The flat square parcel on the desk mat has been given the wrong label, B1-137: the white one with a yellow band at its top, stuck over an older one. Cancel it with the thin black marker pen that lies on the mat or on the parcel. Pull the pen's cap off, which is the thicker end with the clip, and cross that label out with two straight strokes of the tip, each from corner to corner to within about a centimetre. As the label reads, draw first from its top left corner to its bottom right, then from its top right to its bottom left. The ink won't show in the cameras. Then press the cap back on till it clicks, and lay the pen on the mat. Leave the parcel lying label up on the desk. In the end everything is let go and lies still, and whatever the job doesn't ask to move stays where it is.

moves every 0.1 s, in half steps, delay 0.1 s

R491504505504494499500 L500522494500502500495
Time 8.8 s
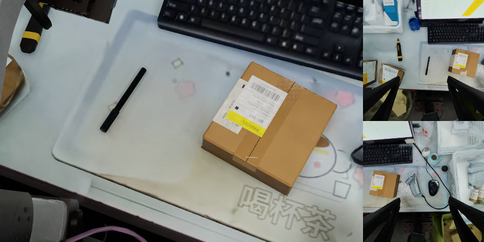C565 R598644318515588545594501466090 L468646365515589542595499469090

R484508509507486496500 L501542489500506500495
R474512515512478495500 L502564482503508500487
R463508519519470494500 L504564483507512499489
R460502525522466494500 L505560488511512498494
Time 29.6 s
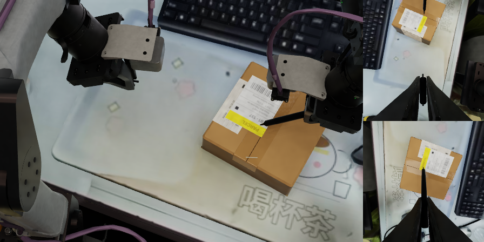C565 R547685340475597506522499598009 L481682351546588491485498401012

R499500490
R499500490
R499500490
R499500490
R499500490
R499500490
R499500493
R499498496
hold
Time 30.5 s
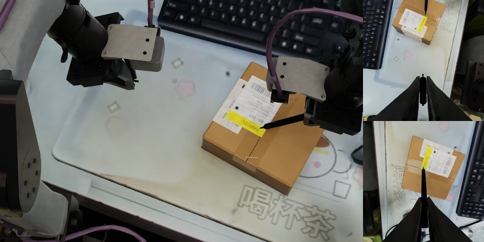C565 R546685339475597505522501598009 L481682351546588492485498401012

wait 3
R503504497497502500492
R506508498
R510512496494504500492
R507514496494504500492
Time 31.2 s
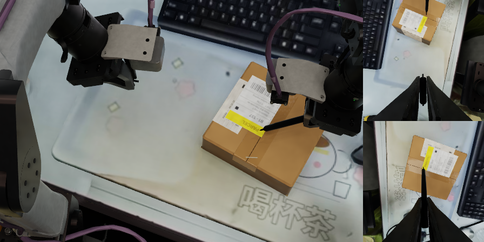C565 R546686338475597504522502598009 L481682351546588492485498401012

R504516496493502498492
R504516496493502498492
R504516496494502500492
R506512498
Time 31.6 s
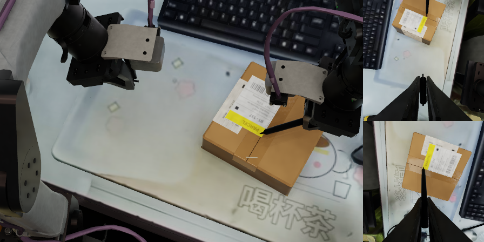C565 R547688338476597501522505597009 L481682351546588492485498401012

R504510496496502501492
R504512496
R504514496494502500492
R504514496
R500500500500500500492
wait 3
R512500508500504497492
R519502515502506493492
R515502529500506494492
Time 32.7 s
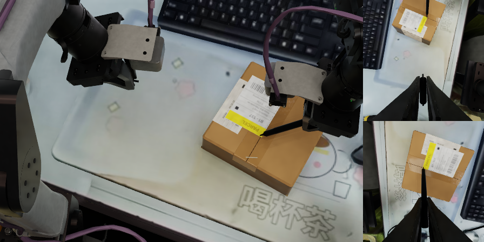C565 R547688338476597500522506597009 L481682351546588492485498401012

R514502543500506494492
R513502553499504496492
R512506556500504494492
R514506555502504496492
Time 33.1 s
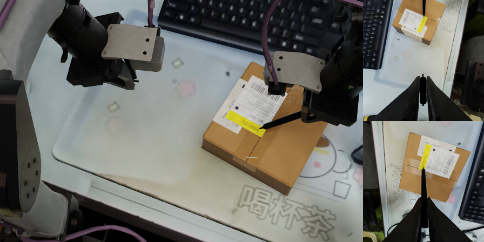C565 R546688343476597496522509597009 L481682351546588492485498401012

R512506556502504496492
R514508560504504496492
R512508562504504496492
R512508559504504496492
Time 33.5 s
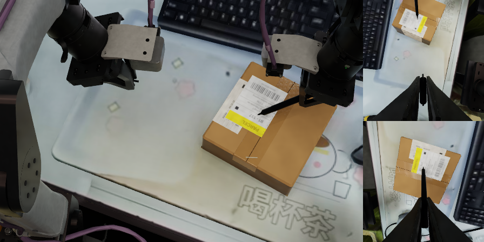C565 R546688350476597495523511597009 L481682351546588492485498401012

R514508560506504495492
R514508557506504495492
R514508557506504495492
R514512555504504496492
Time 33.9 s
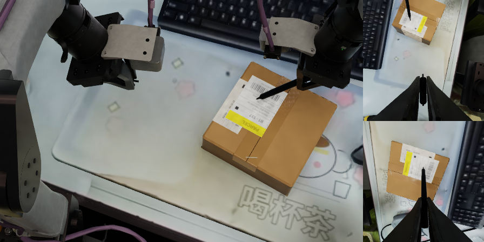C565 R546688357476597496523510597009 L481682351546588492485498401012

R514516552504504496492
R515516541504504496492
R515516538506504495492
R515516538507504496492
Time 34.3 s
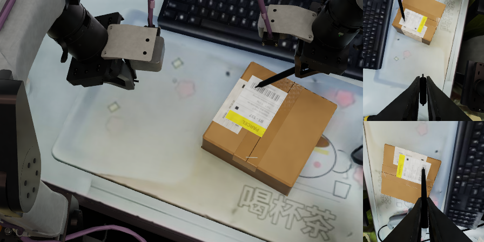C565 R546688361476597496523510597009 L481682351546588492485498401012

R514514543507504496492
R516514545509504495492
R514516543509504495492
R515516538507504496492
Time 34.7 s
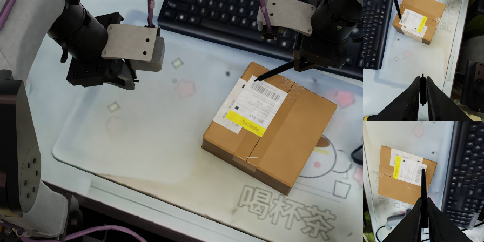C565 R546688364476597497523509597009 L481682351546588492485498401012

R515516532507504496492
R515514526507504496492
R516514524506504495492
R516514524506504495492
